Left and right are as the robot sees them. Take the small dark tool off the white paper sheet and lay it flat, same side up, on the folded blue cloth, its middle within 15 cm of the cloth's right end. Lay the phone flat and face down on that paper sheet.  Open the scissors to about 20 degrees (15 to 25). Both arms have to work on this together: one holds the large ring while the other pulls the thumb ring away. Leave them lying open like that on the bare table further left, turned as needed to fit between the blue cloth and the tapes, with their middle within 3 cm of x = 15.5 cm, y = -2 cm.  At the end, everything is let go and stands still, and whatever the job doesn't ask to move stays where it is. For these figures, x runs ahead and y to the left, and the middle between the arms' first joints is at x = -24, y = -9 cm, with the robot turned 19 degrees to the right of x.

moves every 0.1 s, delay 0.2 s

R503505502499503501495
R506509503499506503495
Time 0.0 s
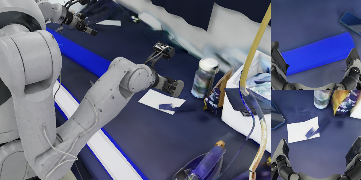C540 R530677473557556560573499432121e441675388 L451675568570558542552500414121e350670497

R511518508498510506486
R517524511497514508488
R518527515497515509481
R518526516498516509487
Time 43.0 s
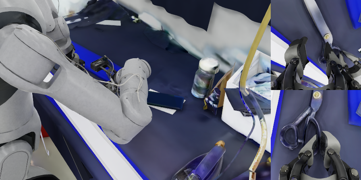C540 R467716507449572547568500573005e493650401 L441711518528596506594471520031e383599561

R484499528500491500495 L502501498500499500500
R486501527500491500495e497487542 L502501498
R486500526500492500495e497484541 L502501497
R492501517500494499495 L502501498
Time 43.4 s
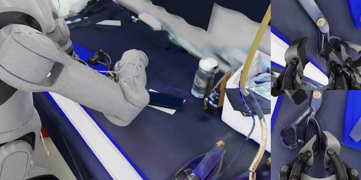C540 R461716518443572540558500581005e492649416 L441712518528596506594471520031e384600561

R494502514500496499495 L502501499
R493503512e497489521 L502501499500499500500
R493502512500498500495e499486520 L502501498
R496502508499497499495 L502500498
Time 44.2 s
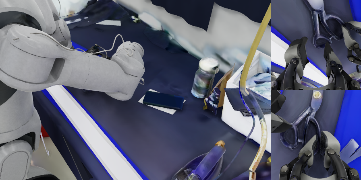C540 R456716528440572535550500586005e489641433 L442712516528596506593471521031e386601560

R498503505 L501501498
R499502503
R500502501
hold
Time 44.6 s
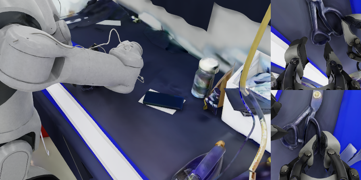C540 R455717530440572534550501587005e489638437 L442713516528596507593471522031e386601560

hold
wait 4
L500504500
L500507499
L501510499
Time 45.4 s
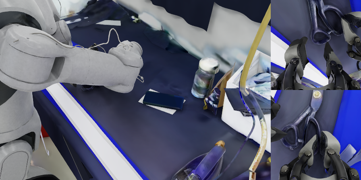C540 R455717531440572535550500586005e488638437 L442713516528596507593471522031e387602560

L501510499
L500509499
L500506499
L500506500
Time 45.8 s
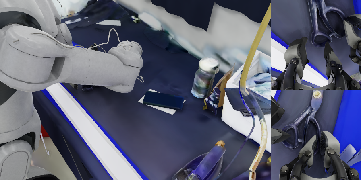C540 R455717531440572534550500587005e488638437 L443716515528596507593471522031e388604559

L501507501
L501507500
L501506500
L501505500
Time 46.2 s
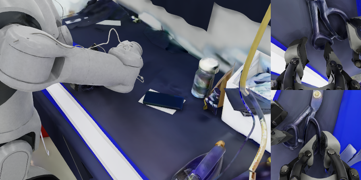C540 R455717531440572534550500587005e488638437 L443718516528596507593471522031e389605559

L500503500500501500477
L499501500500501500477
L499500500500500500485
hold
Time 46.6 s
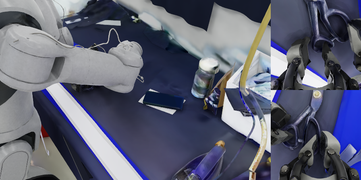C540 R455717531440572534550500587005e488638437 L444720516528596507593471522017e390606558

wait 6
L498500499500503500500
L496500499500505500500
L492500498500510500500
L489500497500514500500
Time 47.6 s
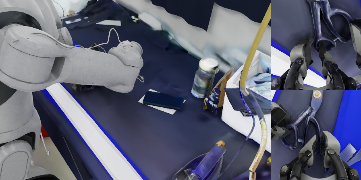C540 R455717531440572534550500587005e488638437 L443720515528596506594471520011e389606559

L488500497500514500500
L489499498500511500500
L491499499500509500500
L495500499500505500500
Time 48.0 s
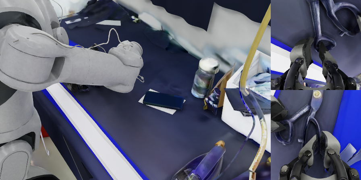C540 R455717531440572534550500587005e488638437 L439720514529596502596471505011e388604559

L495500500500505500500
L493500500499507500500
L492500500499508501500
L492500500500508501500
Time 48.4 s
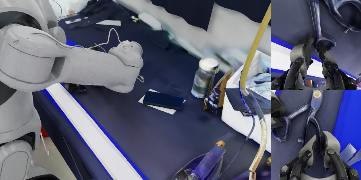C540 R455717531440572534550500587005e488638437 L436720514529596498595470495011e387602560

L495500500500504500500e495501502
L498500500e495503502
hold
hold
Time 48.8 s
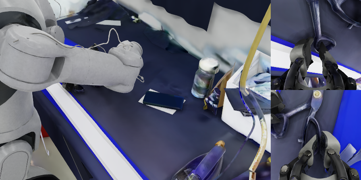C540 R455717531440572534550500587005e488638437 L434720514529596496595471487011e385600561

hold
R500500500500500500514 L499500499500501501511
R500500500500500500513 L499500499500501501511
R500500500500500500511 L499501500500500500508
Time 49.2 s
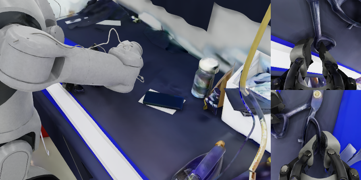C540 R455717531440572534550501587006e488638437 L434720514529596496595471487012e384601561

hold
hold
hold
hold
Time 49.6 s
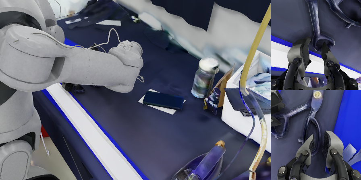C540 R455717531440572534550501587017e488638437 L435720514529596496595470487020e384600561

R500495500 L498496500
R500491500 L497492500
R503478500501500499506 L495483503501500501500
R505468500501500499506e517478494 L493476505501501501500
R506461500501500500532e519472494 L493476512503505501518
R509463498500500498529 L492480519505507503518
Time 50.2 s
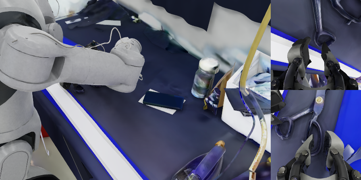C540 R454711530439572534550501587021e491636436 L432716514528596496595472486020e382597561

R509465498500500498519 L493482521506508503511
R507464498500500499532 L494482521506508503518
R507465498500500499529 L494484521505508503516e485484500
R507469499501500499519 L496486519505507503511e486487500
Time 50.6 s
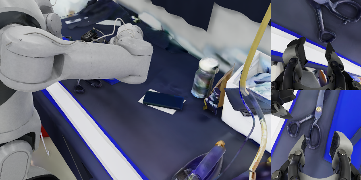C540 R455697530439572534550501587056e497627433 L429708521523597499594478475040e378589562

R506476499 L497489514504505502500
R505488500e504484500 L497490511503505502517
R504496500e502486502 L496491512503504502516
R503501499 L497492511503504501511
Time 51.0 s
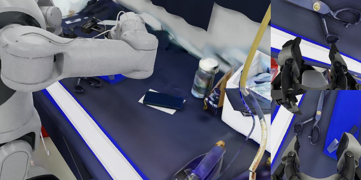C540 R456686529439572534550500587079e500621431 L426703527519598503592484465055e374584562

L497494508502503501500
L498495507502503501500
L498495507502503501500
Re500491503 L498495506
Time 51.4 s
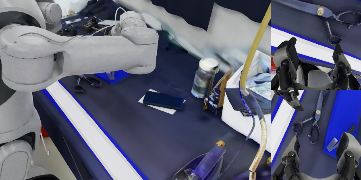C540 R457686529440572535550500587079e500618432 L425701531517598506590487459069e372580561

Re500490504 L498495506501502501500
L498496505
L500497503
L500498501
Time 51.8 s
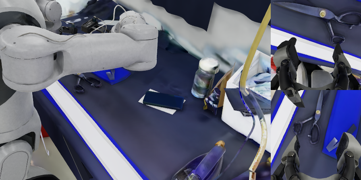C540 R457686529440572535550500587079e500616432 L424699533516599507589489456069e371578561

hold
hold
hold
hold
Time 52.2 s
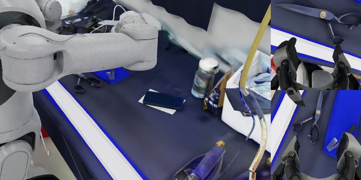C540 R457686529440572535550500587079e500616432 L424699534516599507589489456069e370578561

hold
hold
hold
hold
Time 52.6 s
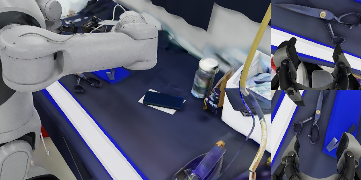C540 R457686529440572535550500587079e500615433 L424699534516599507589489456069e370578561

hold
hold
hold
hold
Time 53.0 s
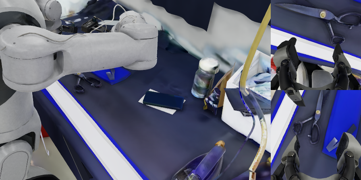C540 R457686529440572535550500587079e500615433 L424699534516599507589489456069e370578561

hold
hold
hold
hold
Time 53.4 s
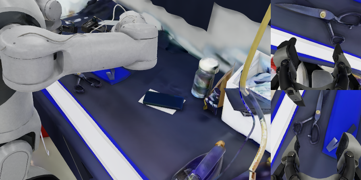C540 R457686529440572535550500587079e500615433 L424699534516599507589489456069e370578561

done
